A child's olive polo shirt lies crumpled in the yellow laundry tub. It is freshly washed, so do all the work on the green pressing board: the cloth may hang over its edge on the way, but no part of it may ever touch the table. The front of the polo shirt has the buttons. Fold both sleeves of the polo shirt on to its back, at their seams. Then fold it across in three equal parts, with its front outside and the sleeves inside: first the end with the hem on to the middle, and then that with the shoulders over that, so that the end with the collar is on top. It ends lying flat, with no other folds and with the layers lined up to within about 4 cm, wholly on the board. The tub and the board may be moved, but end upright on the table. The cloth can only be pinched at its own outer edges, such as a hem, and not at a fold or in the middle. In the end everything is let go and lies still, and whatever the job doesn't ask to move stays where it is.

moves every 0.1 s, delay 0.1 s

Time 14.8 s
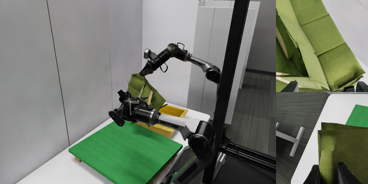C525 R503605527424546454497568573012 L492616475498531595433429522046

R501493492499497503490 L507498506510500475500
R501493492499497503490 L506499504507500482500
R501493493499498503490 L505500501504501489500
R500494494499498502490 L504501500502501495500
R500496496 L504502499501501496500
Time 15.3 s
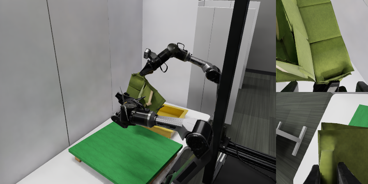C525 R503604526424544452494569572012 L493615477502523597420442516046

R500497498 L504502499501501497500
L503501499501501497500
L503500499
L503500499
hold
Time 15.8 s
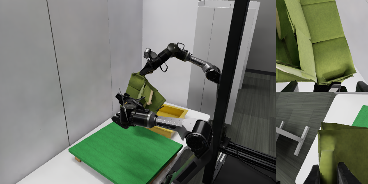C525 R503603525424544451493569572012 L493615477503523597419444516046

hold
hold
hold
hold
hold
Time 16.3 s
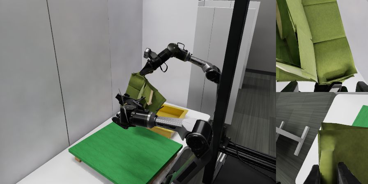C525 R503603525424543451493569572012 L494616477504523597418444516046

hold
hold
hold
hold
hold
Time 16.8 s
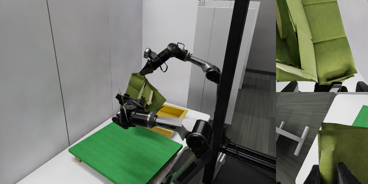C525 R503603525424543451493569572012 L494616477504523597419444516046

hold
hold
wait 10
R501493501498503501490 L500497500501501508500
R502486503497505502490 L501495500502502516500
R503480504495507503490 L502493500503502522500
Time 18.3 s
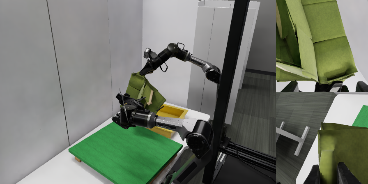C525 R503603525424543451494570571012 L494615477504522597421441516046

R504475505495508504490 L501492501504502525500
R506473505495508505490 L501492501504502526500
R507471505496509506490 L501492501503502526500
R507472506496509506490 L501492501503501526500
R506472506495508506490 L501492501503501526500
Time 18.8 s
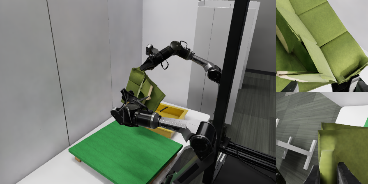C525 R503594526418536456498575566012 L495612476501518598447416516046

R506472506495508505490 L501491502503501526500
R506472506495508505490 L501491502503501526500
R507472506495508506490 L501492501503501526500
R507472506495508506490 L501492501502500526500
R507472506494508506490 L501492501502500527500
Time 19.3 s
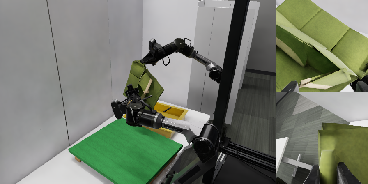C525 R504586528412528461499580560012 L496608477498514599479403513046

R507472506494507506490 L501492501502500527500
R508471506494507506490 L501492502502500526500
R508471506494507507490 L501492502502500526500
R508471506494507507490 L501492502502500526500
R508471506493507507490 L500492502502500526500
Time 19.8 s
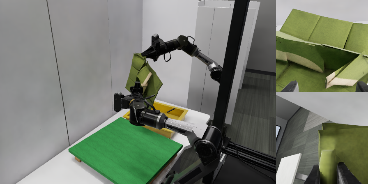C525 R505577530408519466499585552012 L497605477496509599514402510046

R508470506493507507490 L501492502502500526500
R508470506493506507490 L501492503501500526500
R509470506493506507490 L501492503501500527500
R509470506493506507490 L501492503501500527500
R508471506493506507490 L501491503502500527500
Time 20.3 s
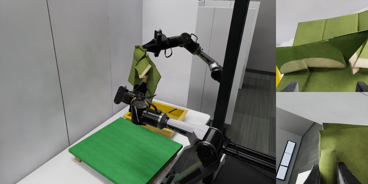C525 R506567531405509471496590543012 L498602478495506600547412508046

R508471506493506508490 L502490504502500527500
R507474506493505507490 L503488506502500527486
R507476506494505507490 L504487508502501526486
R507477506494504506490 L505484511503502526493
R506479506495504506490 L505484513503503526500
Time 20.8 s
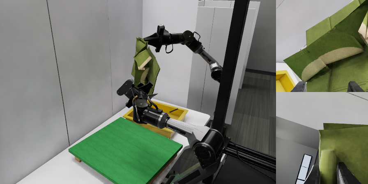C525 R508558532403499475491594534012 L501598480497501600575434503033

R506479506495504506490 L503486516503503526500
R504481506494504506490 L503488518502503526500
R503481506494504506490 L503488520502503526500
R502482507494503505490 L503488521503503525500
R502482507494503505490 L503489521503502525500
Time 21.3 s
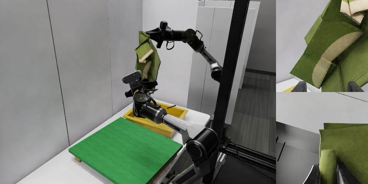C525 R510551533403491478485595527012 L504594486503498600592461496033

R502483507494503505490 L503489521504502525500
R501485508494503505490 L503490520504501524500
R500487507495503505490 L502491518504501521500
R500489506496503504490 L501492515503500517500
R500492505497502503490 L500495511502500511500
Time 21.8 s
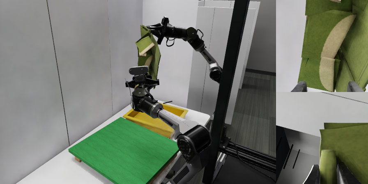C525 R511545534403483480479596520012 L507590493509495599599492491033

R500493505498502502490 L499495509502499509500
R500494505498502502490 L499495510502499509500
R499494506498502502490 L500495511502500510500
R499494506498502503490 L500495511502500510500
R500493506498503503490 L500495511502500510500
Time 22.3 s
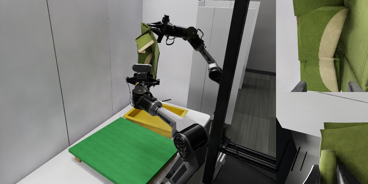C525 R511542534404479481476596517012 L508588496511494599599507489033

R500495506498503502490 L499496508501499507500
R499497505 L498498506501499504500
R499499504 L498499505
R499499504 L498499504
R499499504 L497500504
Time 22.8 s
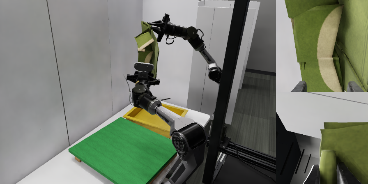C525 R512541535404477482475596515012 L508587497512493599599513489032

R499500504 L497500504
R499500503 L498500503
R499500502 L499499502
hold
hold
